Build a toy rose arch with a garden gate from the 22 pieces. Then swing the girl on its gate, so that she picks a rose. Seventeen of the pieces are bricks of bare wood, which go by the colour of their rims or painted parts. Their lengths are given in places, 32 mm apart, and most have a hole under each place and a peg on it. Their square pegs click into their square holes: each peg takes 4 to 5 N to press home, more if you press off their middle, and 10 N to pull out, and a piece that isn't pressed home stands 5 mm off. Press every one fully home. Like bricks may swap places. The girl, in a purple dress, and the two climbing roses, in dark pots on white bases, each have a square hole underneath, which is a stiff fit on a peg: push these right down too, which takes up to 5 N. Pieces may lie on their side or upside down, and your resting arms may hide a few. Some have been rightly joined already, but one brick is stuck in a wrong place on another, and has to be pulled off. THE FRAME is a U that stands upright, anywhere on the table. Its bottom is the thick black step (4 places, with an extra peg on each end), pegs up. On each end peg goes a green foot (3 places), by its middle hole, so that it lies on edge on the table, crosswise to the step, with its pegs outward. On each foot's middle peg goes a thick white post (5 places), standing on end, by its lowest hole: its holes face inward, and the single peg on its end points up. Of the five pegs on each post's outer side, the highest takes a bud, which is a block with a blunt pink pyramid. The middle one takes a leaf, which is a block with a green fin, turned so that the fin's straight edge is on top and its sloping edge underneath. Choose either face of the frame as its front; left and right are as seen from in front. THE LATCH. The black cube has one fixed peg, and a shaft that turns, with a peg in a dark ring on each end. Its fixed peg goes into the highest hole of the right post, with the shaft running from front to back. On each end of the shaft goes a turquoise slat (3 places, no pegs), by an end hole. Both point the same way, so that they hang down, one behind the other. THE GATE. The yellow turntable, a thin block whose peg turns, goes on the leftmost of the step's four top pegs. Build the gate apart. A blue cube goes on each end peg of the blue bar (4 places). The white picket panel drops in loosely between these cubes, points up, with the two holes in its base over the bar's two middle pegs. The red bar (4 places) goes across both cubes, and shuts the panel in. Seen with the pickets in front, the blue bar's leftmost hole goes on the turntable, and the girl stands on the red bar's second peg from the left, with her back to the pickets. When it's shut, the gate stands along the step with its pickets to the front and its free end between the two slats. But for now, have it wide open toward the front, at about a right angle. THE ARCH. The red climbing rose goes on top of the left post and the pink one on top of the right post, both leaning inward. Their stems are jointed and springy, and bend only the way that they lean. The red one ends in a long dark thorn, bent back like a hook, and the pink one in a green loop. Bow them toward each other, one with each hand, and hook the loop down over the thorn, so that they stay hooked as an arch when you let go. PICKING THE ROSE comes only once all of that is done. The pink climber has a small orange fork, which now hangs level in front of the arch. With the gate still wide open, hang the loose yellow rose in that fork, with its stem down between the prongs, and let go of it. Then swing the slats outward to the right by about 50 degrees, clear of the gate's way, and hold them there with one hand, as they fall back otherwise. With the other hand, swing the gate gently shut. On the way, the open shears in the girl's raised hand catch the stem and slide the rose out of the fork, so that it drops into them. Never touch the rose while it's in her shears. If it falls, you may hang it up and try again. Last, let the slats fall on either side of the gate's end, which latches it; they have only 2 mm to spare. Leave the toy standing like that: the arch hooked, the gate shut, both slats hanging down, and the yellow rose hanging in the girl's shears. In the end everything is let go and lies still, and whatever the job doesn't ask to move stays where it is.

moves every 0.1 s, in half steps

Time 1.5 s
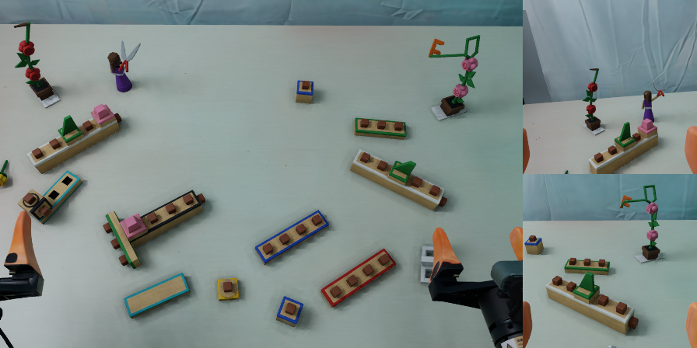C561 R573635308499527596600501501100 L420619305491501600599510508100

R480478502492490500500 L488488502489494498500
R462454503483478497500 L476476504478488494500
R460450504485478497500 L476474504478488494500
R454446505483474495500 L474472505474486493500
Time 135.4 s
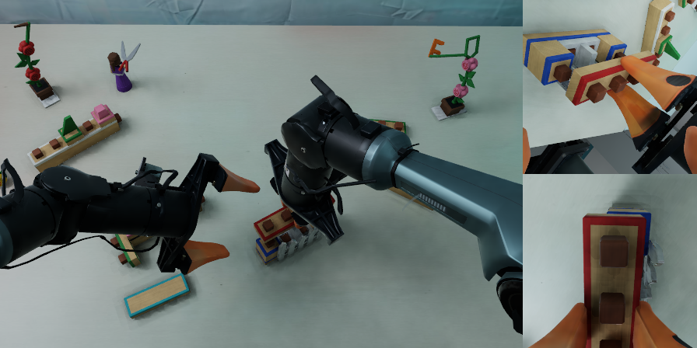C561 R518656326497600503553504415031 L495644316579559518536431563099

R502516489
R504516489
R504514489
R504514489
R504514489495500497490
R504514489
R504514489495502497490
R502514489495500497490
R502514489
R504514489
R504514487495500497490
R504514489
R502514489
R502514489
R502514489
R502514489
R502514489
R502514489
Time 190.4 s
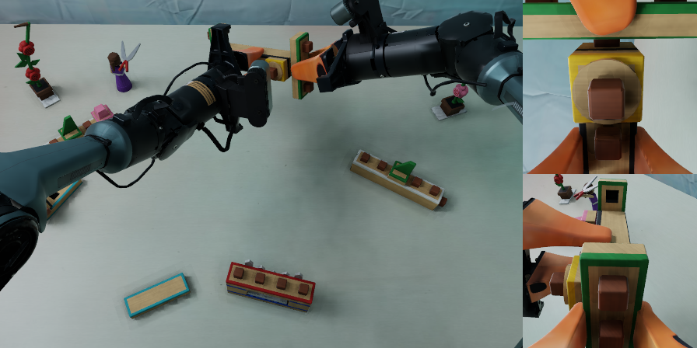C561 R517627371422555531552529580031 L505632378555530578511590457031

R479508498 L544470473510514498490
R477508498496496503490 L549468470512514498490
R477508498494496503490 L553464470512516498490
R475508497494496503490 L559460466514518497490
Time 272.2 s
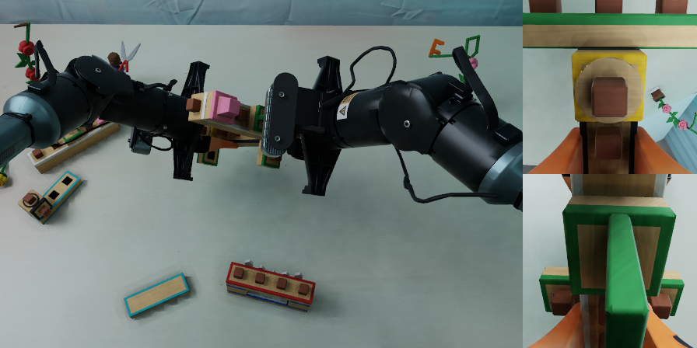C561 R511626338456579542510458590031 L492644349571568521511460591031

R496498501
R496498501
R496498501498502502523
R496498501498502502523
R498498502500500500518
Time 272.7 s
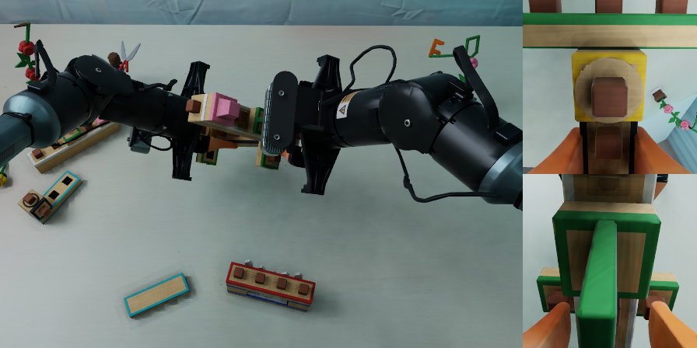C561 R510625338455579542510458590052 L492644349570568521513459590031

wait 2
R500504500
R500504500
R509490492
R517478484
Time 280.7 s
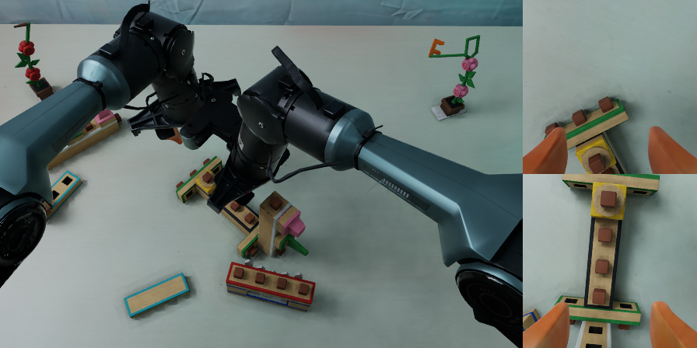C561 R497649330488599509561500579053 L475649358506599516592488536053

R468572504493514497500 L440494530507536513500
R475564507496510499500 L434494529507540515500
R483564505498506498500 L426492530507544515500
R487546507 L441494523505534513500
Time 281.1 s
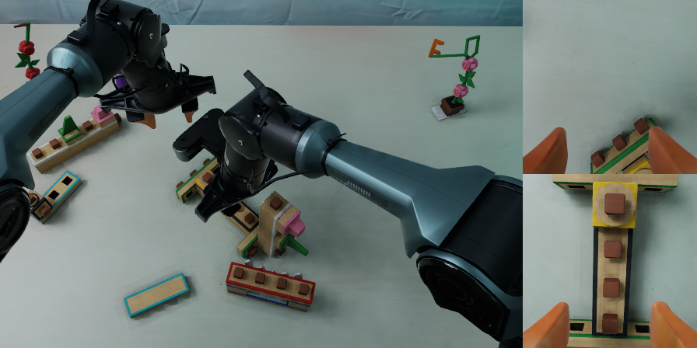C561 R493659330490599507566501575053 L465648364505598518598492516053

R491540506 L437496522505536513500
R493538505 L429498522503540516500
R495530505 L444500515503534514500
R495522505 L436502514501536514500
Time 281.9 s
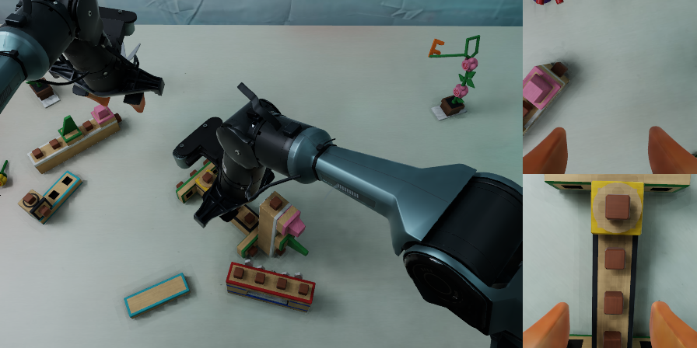C561 R493663331490599507566501575053 L446647370503598519598501480053

R496508503 L442510503499534515500
R496508503 L435514500497534515500
R498508502 L426518498495538515500
R498506502 L440518495494534513500
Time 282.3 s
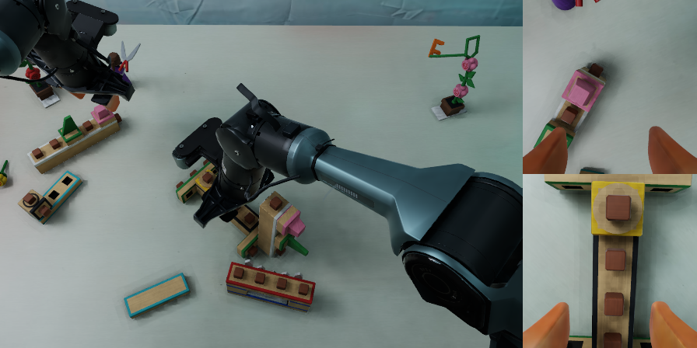C561 R492664331490599507566501575053 L436646372502598520592506462053

R498506502 L433524490492536514500
R498506502 L428530485488538514500
R498506502 L444530484488532512500
R498506502 L439536477486534511500
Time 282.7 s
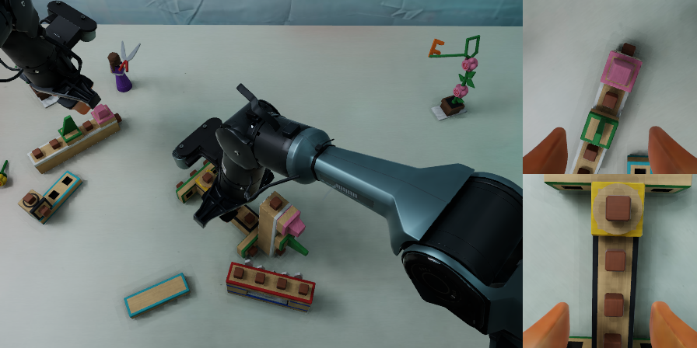C561 R492664331490599507566501575053 L427647372500598518584510447053

R498506502 L432544472484538511500
L444542474485534509500
L447550465481532508500
L454554462481530506500
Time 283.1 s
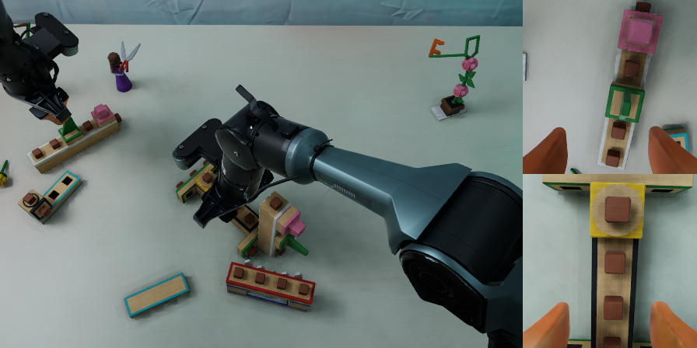C561 R492664331490599507566501575053 L418651369500599514574509433053

L456554460479530506500
L470544469483522505500
L482542469484514503500
L490544469484512501500
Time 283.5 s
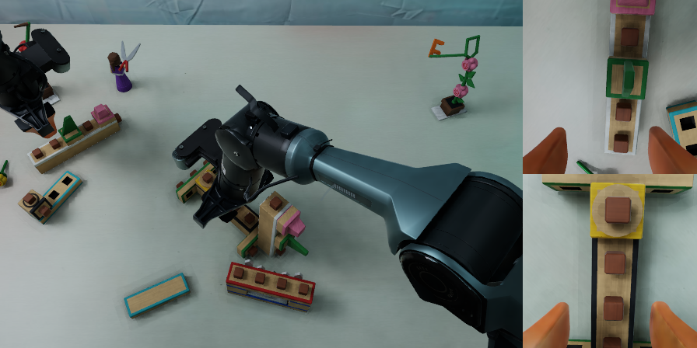C561 R492664331490599507566501575053 L414655365500600509567506426053

L490546469484510501500
L490542471484508501500
L493536475486506503500
L494536481490506502500
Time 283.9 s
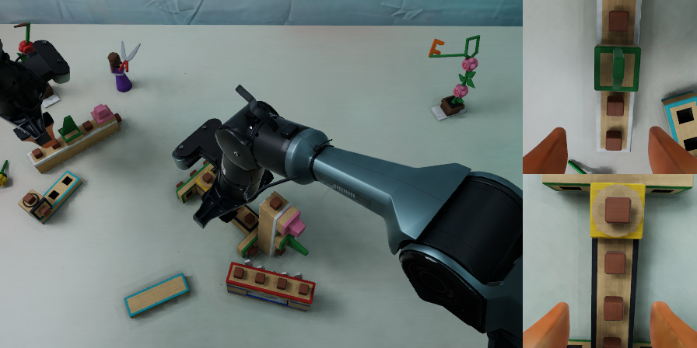C561 R492664331490599507566501575053 L413658363501600504565503424053

L495538485492506501500
L495540487492504501500
L496540489492504501500
L496534491494504503500
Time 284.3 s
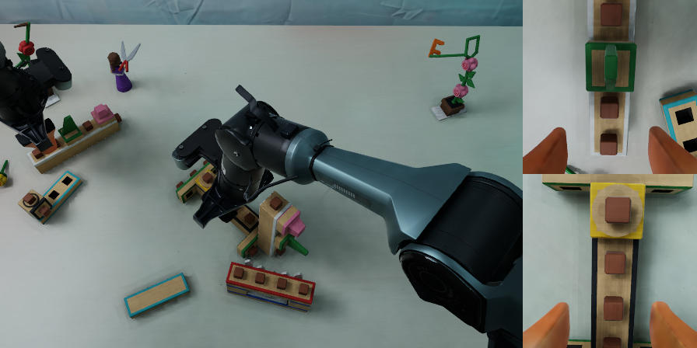C561 R492665331490599507566501575053 L413661362501600503565501424053

L496528491494504503500
L496524491494504503500
L498522490494504501500
L498520490494504501500
L496520491494504503500
L496520491494504503500
L496522491494504503500
L496520491494504503500
L496520491494504503500
L496522491494504503500
L496522491494504503500
L496520491494504503500
L498520488492504501500
L498520488492504501500
L496520489493504503500
L496520491494504503500
L496520491494504503500
L496518491494504503500
L496518489494504503500
L498520488494504503500
L496520489494504503500
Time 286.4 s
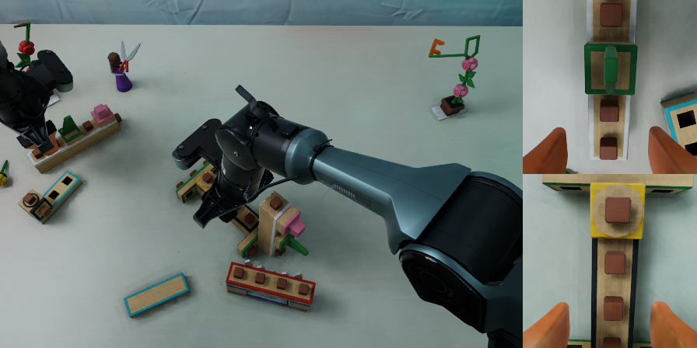C561 R492665331490599507566501575053 L413662362501600503565501424053

L496518491494504503500
L496516491494504503500
L496518491494504503500
L496518491494504503500
L496516491494504503500
L496516491494504503500
L496518491494504503500
L496518491494504503500
L496516491494504503500
L496516491494504503500
L496516491494504503500
L496516491494504503500
L496518491494504503500
L496516491494504503500
L499514492
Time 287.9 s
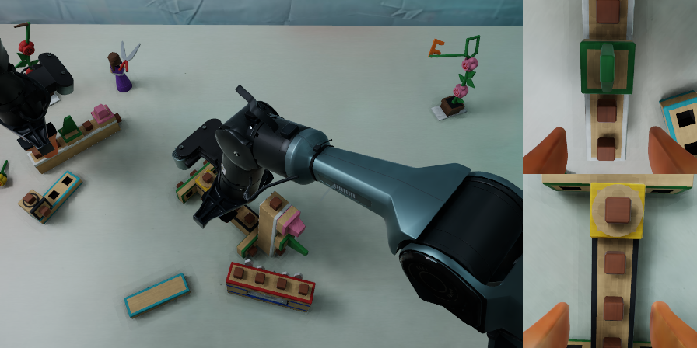C561 R492665331490599507566501575053 L413663361501600502564501423053

L499510496
L499510496
L497510496
L497508496
L497508496
L499508496
L499508496
L497508496
L497508496
L497508496
L499508496
L499508496
L499506496
L499506496
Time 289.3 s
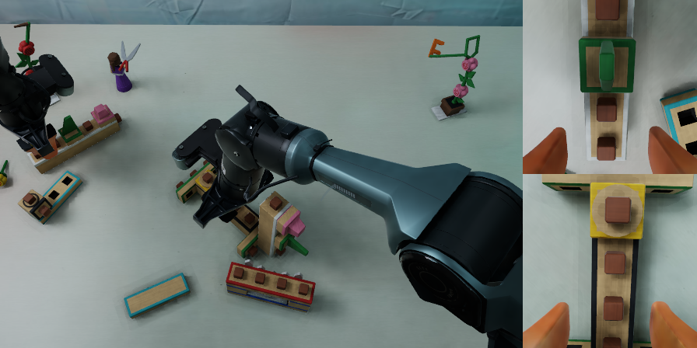C561 R492665331490599507566501575053 L413664361501600501564500423053

L499506496
L500506498
L500506498
L498504498
L498504498
L500504498
L500504498
L500504498
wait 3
R501514504 L496518501
R501526506 L494530501
R503528506 L494528501
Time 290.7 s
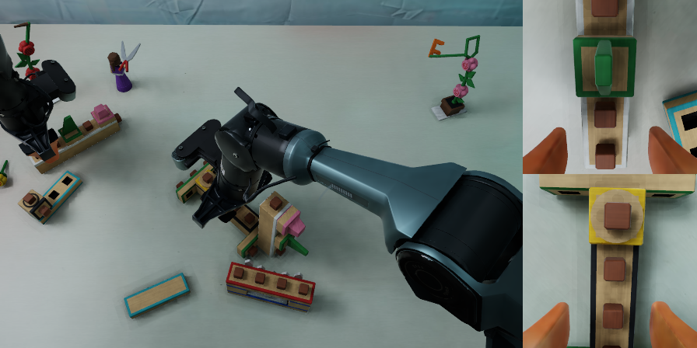C561 R492666332490599508566501575053 L413667360500600500563500423053

R505528503 L496526501
R504528501 L498522502
R504520501 L498516502
R504520501 L498514500
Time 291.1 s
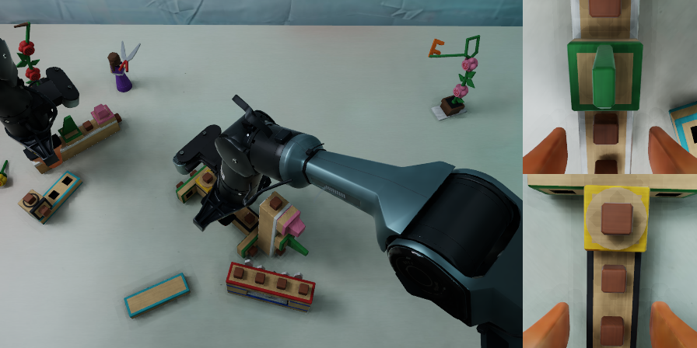C561 R492670332490599508566501575053 L413671360500600500563500422053

R504518501 L498514500
R504520501 L498516500
R504516499 L498512500
R504514499 L498508500
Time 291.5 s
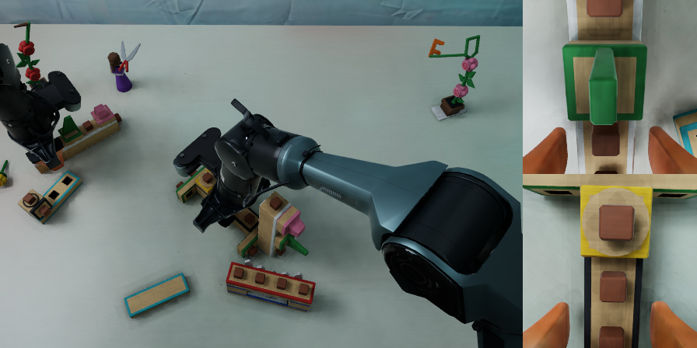C561 R491672332490599508566501575053 L412673360500600500563500422053

R504512499 L498506500
R504514499 L498508500
R504514499 L498510500
R506512499498502498484 L500506500500498498485
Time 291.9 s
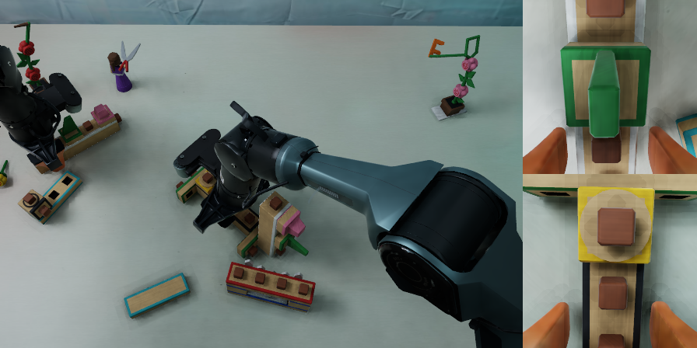C561 R491673333490599508566501575049 L412674360500600500563500422049

R506508497498502498484 L500504500500498498485
R506506497498502498493 L498500500500498498492
R506504497
R506504497
R506504497
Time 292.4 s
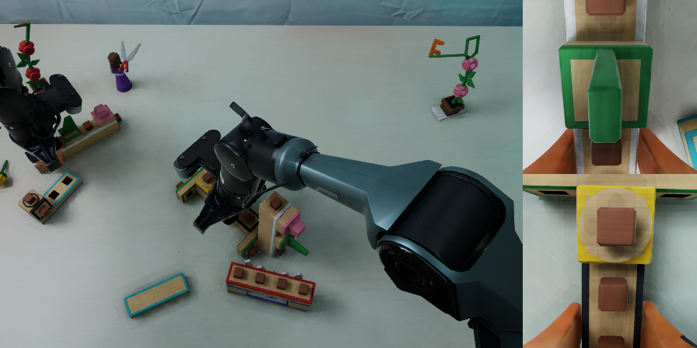C561 R491674333490599507566501575038 L412675360500600500563500422038

R506504497500500498462 L500498502502498500462
R506504497500500498462 L500498502502500500462
R506504497500500500469 L502498502502500500470
R506504499500500500469 L502498502500500500470
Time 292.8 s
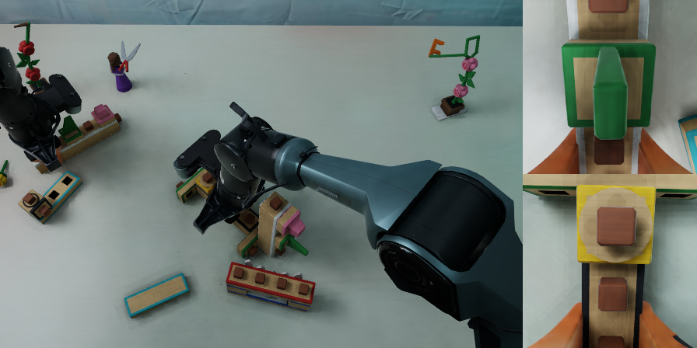C561 R491674333490599508566501575031 L412675360500600500563500422031

R504504499500500498469 L502498500500498498470
R506504499
R506504497
R506504497
R506504499
R506504499
R506504497
R506504497
R506504499
R506504497
R506504497
R506504499
R506504499
R506504497
R506504497
R506504499
R506504499
R506504497
R506504497
R506504499
R506504497
R506504497
R506504497
R506504499
R506504499
R504504497
R506482497 L498480500
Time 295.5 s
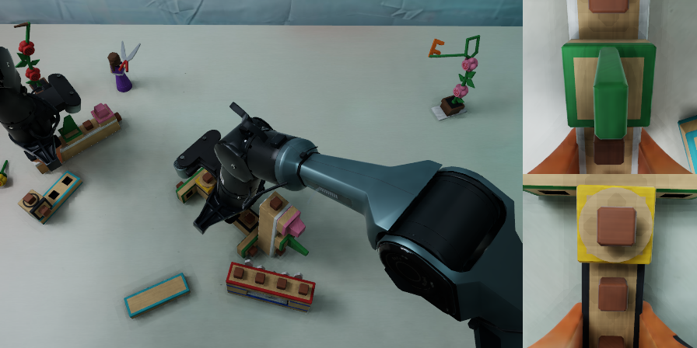C561 R491674333490599508567501575031 L412675360501600500564500423031

R506462497 L500460500
R511444524508498500490 L498430509507502505490
R514426552519496503490 L497402517514502510490
R515426581531494504490 L491404526521504514490
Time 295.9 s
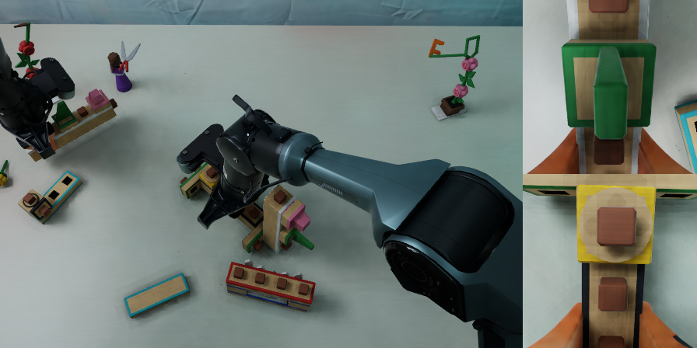C561 R494670335492599510566497575031 L412665363499600505563504423031

R514434597538492507490 L487416529524502520490
R512446593538492507490 L488436525524502520490
R512448595540488507490 L489444527526500521490
R512446597542488506490 L490446532531502523490
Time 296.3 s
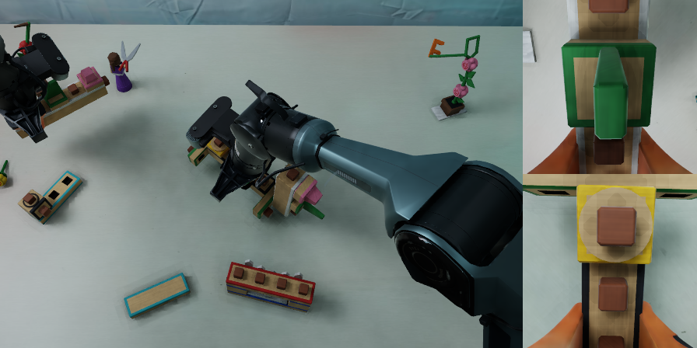C561 R497666349491596527562484577031 L410654367489598517561520423031

R512448587538488505490 L491454530528502519490
R514446585538486505490 L494454532530504519490
R516444586540484505490 L498452533532504520490
R512448575535486503490 L499458529530504517490
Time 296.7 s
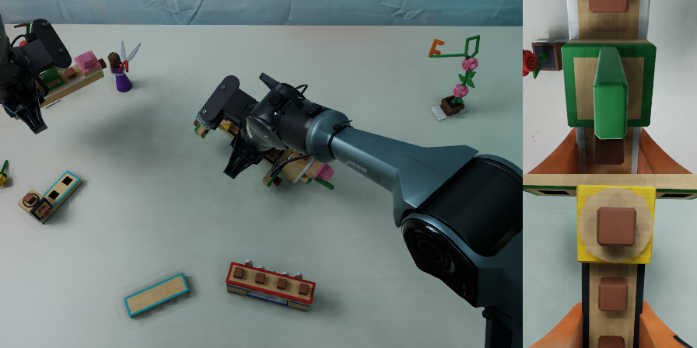C561 R500663362488590543557471577031 L410648372480593532556537426031

R513442577539482503490 L508452533534506516490
R513438581543480502490 L513448536538510515490
R510444563535482502490 L514456530531508512490
R510438565537480501490 L524454530532514510490
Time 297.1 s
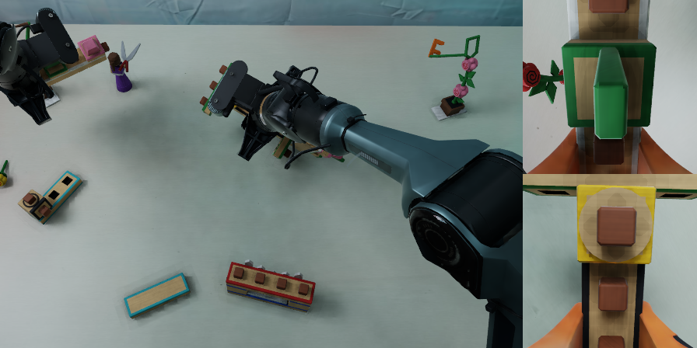C561 R503659372484581556549458576031 L412642377475585547549553431031

R509434570539476501490 L533452532536518509490
R508428572545472500490 L551448533540524509490
R510426571547468499490 L563446533544528506490
R505428560544466498490 L576450526541532502490
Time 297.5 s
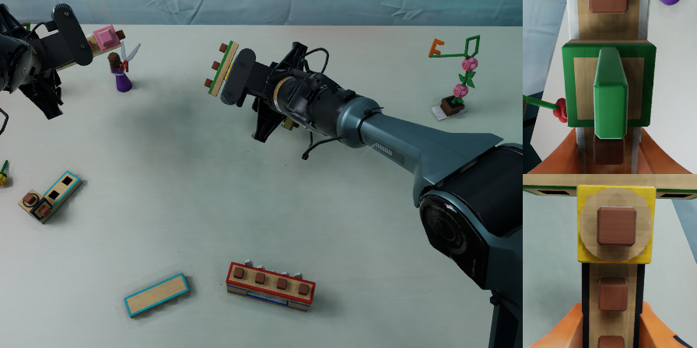C561 R505654382476570568537442573031 L419637381479573565538567436031

R504430552544466498490 L583454521538534499490
R500434543542464498490 L590462511536536495490
R497438535540464498490 L594466504533538492490
R496448523530472498490 L571472501523528494490
